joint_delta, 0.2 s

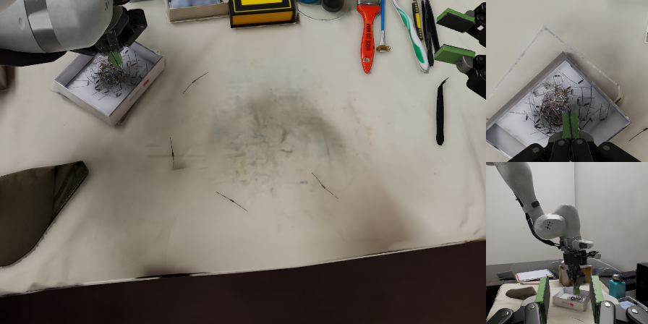R joints 68 -75 -111 -143 26 117 -127, 410 -260 246, 16 95 27, 99 -17 0, 44. L joints -40 18 23 -137 -26 157 -8, 506 173 49, 9 -7 -99, 25 -96 9, 0. Camera -10 -3 841, 39 -2 -92, 0 -100 2

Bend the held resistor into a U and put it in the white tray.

R500500500500500500500499 L524517475512466505536499
